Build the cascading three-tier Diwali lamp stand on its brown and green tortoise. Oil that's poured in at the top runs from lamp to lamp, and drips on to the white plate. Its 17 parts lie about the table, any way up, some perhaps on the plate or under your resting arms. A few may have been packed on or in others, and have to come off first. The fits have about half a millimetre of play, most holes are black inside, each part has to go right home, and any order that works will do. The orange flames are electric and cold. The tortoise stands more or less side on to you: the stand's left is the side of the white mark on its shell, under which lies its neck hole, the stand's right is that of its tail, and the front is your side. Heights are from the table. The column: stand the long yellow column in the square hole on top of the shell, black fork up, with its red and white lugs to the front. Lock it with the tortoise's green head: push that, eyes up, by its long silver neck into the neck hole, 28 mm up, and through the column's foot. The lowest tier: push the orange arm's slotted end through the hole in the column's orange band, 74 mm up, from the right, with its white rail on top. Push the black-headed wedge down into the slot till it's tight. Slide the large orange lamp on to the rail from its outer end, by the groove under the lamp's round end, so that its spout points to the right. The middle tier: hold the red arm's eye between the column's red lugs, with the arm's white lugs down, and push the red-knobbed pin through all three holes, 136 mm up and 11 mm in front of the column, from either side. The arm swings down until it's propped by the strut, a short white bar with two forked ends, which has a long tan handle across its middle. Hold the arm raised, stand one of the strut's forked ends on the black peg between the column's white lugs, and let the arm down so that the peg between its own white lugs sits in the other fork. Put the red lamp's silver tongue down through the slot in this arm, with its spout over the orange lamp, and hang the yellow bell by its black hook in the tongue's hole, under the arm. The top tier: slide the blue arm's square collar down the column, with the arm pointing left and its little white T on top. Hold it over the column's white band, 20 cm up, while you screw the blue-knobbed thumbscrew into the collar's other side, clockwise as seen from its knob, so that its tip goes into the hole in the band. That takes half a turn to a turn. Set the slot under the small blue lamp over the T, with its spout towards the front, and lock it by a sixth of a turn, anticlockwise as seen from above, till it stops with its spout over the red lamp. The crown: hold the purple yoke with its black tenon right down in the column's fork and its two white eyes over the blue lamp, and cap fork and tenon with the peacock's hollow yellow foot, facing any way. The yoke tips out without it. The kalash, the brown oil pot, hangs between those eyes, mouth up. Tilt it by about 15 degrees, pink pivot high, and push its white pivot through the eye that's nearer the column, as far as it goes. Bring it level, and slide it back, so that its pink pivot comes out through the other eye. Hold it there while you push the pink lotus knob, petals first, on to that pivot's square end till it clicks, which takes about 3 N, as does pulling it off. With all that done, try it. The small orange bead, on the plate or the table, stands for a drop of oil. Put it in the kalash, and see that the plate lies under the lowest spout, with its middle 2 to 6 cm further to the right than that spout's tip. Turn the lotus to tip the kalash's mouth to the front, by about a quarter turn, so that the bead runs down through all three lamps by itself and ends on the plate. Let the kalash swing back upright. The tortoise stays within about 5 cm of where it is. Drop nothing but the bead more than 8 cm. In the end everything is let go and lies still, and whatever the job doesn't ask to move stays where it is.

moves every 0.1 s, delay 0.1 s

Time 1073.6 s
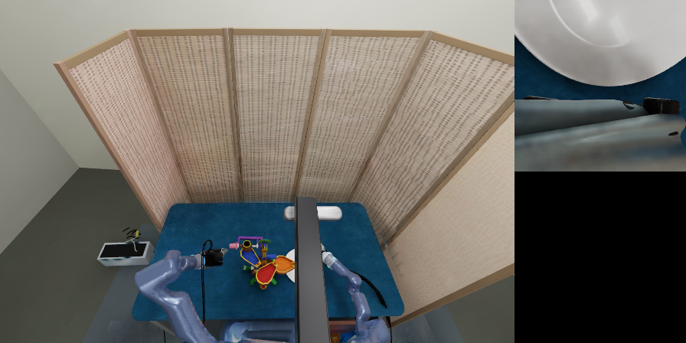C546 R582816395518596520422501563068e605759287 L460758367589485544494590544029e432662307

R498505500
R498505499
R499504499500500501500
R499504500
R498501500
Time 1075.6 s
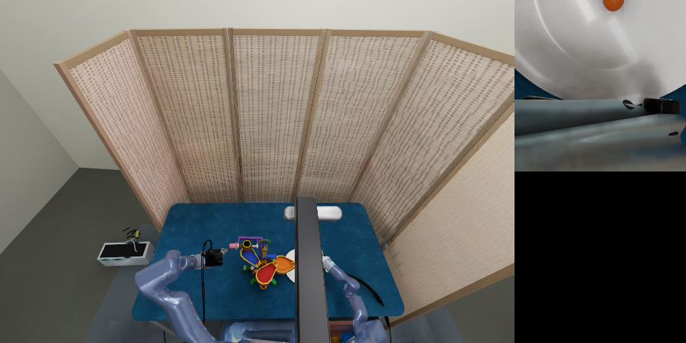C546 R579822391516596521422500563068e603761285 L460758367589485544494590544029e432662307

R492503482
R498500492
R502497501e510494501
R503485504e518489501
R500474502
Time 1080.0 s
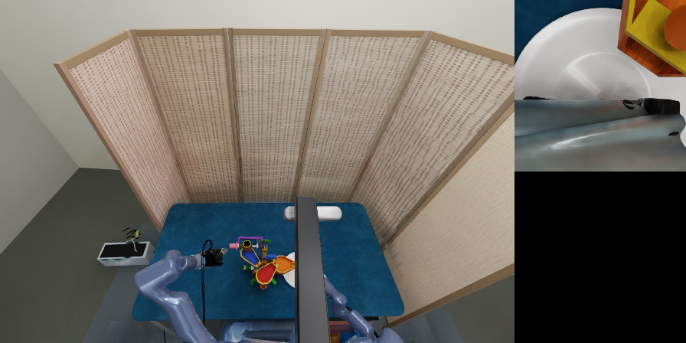C546 R560823368479597486447500585018e614758274 L460758367589485544494590544029e432662307

R500502499500500500486
R500501499500500500490
R500501499500500500490
R500501500500500500490
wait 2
R500496500
R500491499
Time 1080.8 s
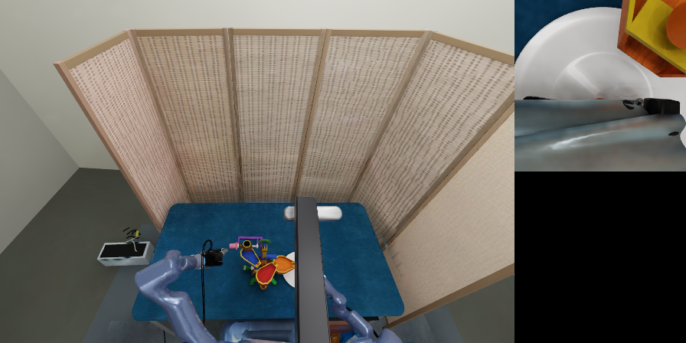C546 R559824368479597487447500585013e614758274 L460758367589485544494590544029e432662307

R500481500
R499476501
R500484502
R500495501
hold
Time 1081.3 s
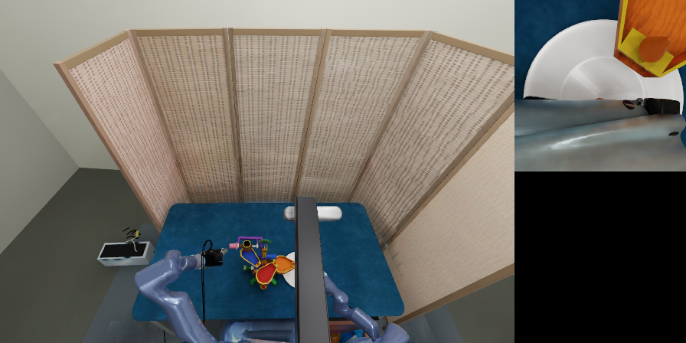C546 R560817368479597487447500585013e619752278 L460758367589485544494590544029e432662307

R499498501
R499498501
R499498501
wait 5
R492481509501500502490
R484462518502500504490
R478453522503500504490
R478456522503500503490
R476457521502500502490
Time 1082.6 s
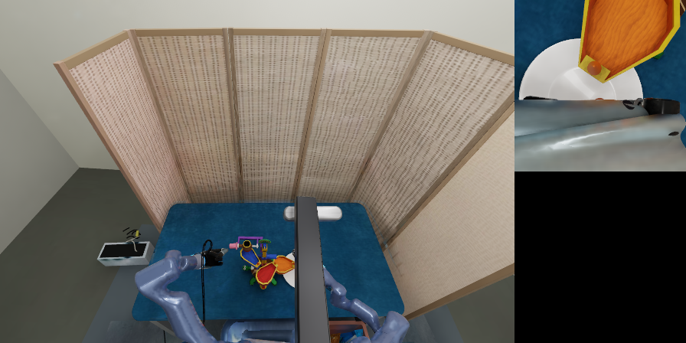C546 R553802375474596489447495585013e620745287 L460758367589485544494590544029e432662307

R474457521502499502490e495465539
R470458520502498502490e491461540
R470459519502497500490
R467460516502497500490
R467460515
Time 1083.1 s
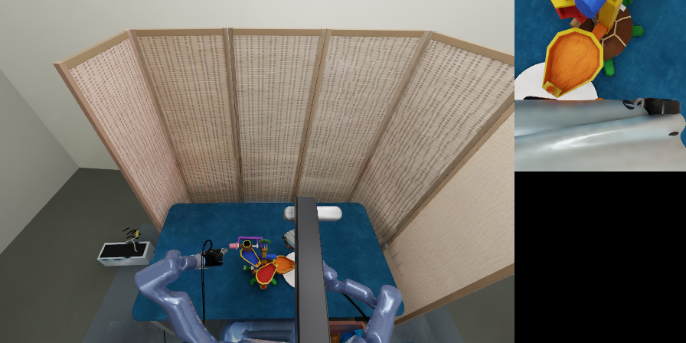C546 R540782384471595492445491583013e616730303 L460758367589485544494590544029e432662307

R464461512501497500490e462411536
R467460512503495496490
R467460509503495495490
R464460505502495496490e425417494
R464461501503494494490
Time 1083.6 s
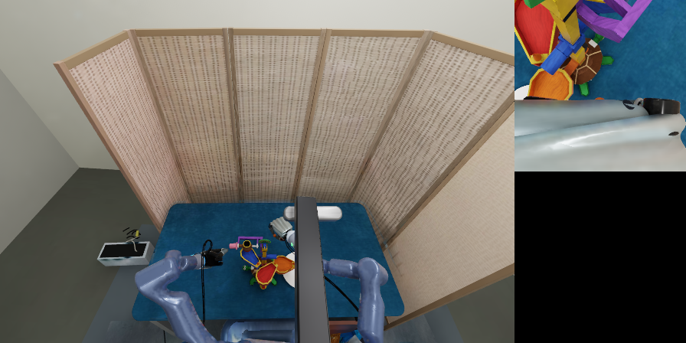C546 R519760390468594490442489581013e592688316 L460758367589485544494590544029e432662307

R464462498503494494491
R462465491501493495491
R462466487500493494491
R466477482499493494491e465481474
R471486480500493494491
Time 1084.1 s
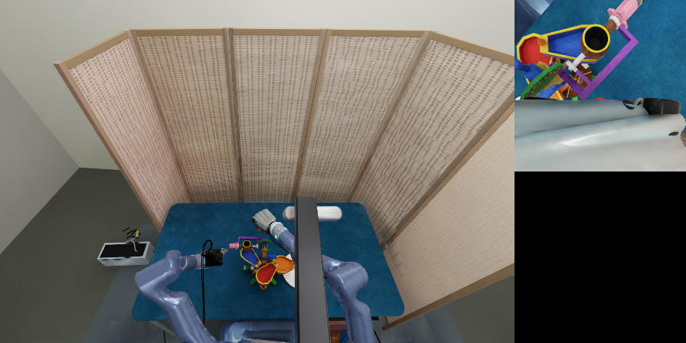C546 R499741386476596489433492574013e564666304 L460758367589485544494590544029e432662307

R475493479498493494491
R477498479498494495491
R482504481498495495491
R488510483498495495491
R490507487498496497491
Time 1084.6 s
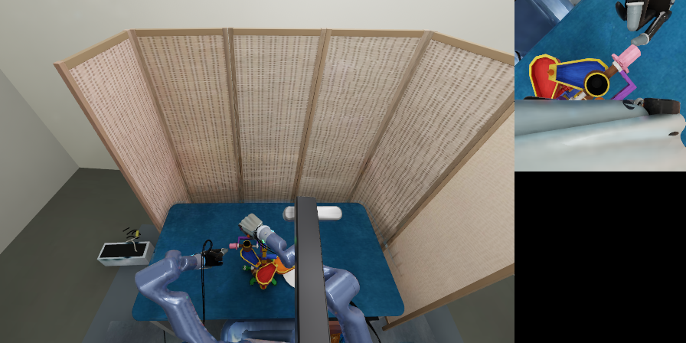C546 R488739376486598484425500566013e555663297 L460758367589485544494590544029e432662307

R492505489499497497491
R494504492499497498491e490500493
R497505496
R503509501502498495491
R500508500
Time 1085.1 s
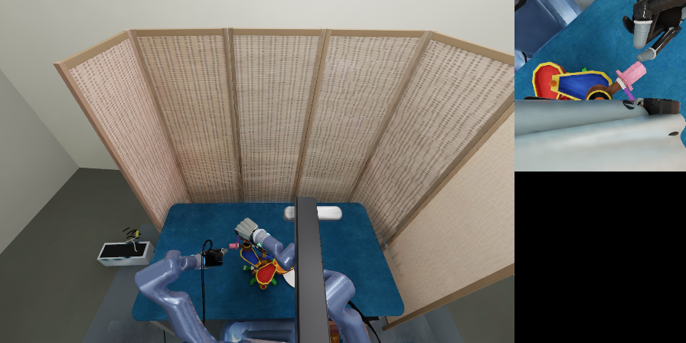C546 R484741372488598482422503563013e551663295 L460758367589485544494590544029e432662307

R500508499
R500507500
R500507500
R500503500
hold
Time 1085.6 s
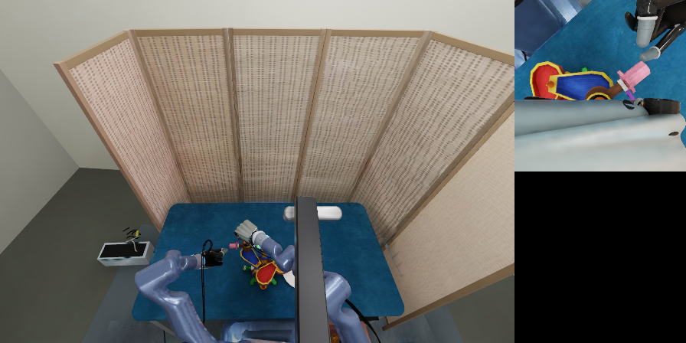C546 R484745371490598482422504563013e549664295 L460758367589485544494590544029e432662307

hold
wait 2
R502503500
R503506500
R504507500
R504505501
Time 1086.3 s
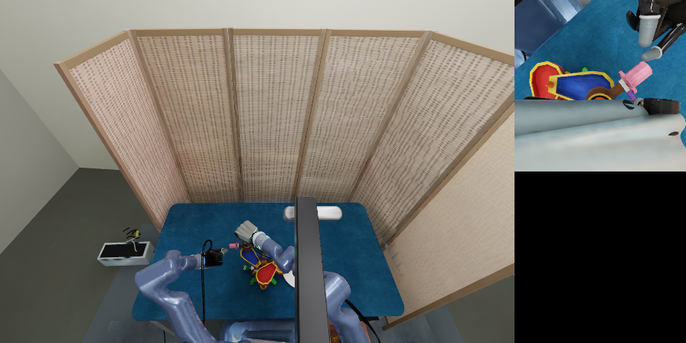C546 R485746371490598482422503563013e549664296 L460758367589485544494590544029e432662307

R502502501
hold
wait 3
R501500501500499500517
R501500501500499500517
R500499501500500500513
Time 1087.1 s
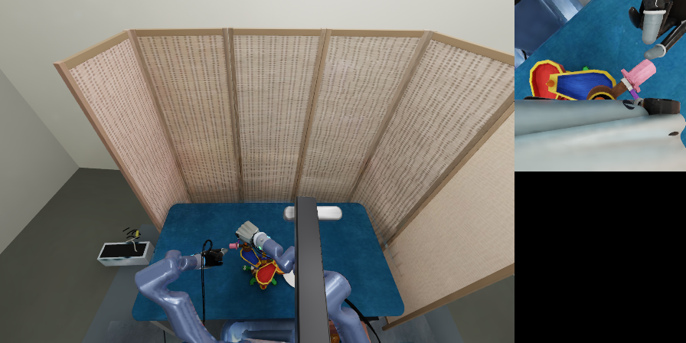C546 R485747371490598482422504563016e550665296 L460758367589485544494590544029e432662307

R500500500
hold
hold
hold
hold
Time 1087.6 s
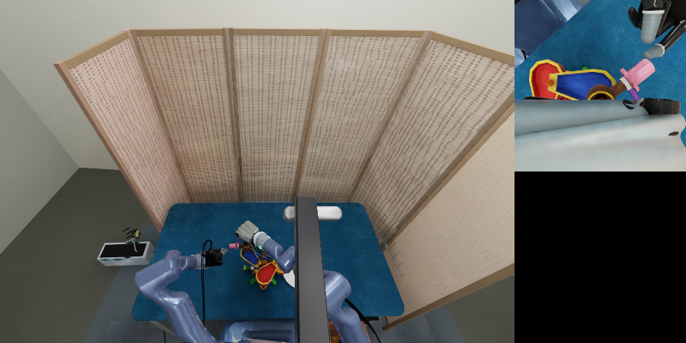C546 R485747371490598482422503563021e550665296 L460758367589485544494590544029e432662307

hold
R500493499
R501486498
R507475499
R513468501
R524474504
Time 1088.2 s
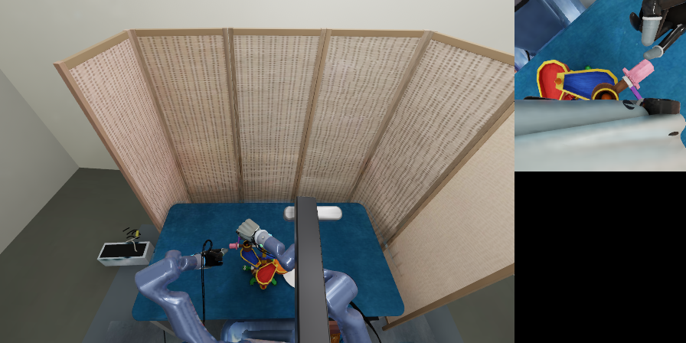C546 R487740371490598481422504562021e554662295 L460758367589485544494590544030e432662307

R532483504
R532490503
R532493503
R534496502
R534498502
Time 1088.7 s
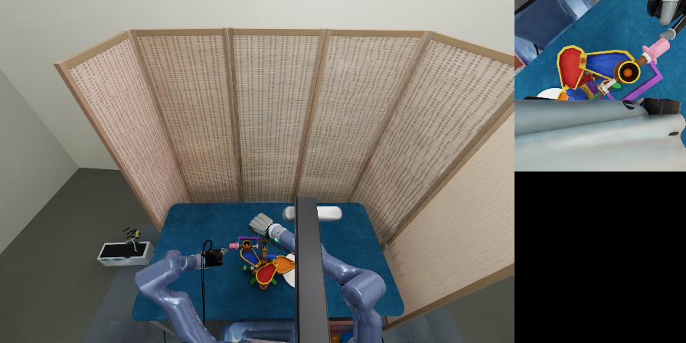C546 R502733373490598482422504562021e571658295 L460758367589485544494590544030e432662307

R533500502
R533504501
R532505500
R519502500
R514504500
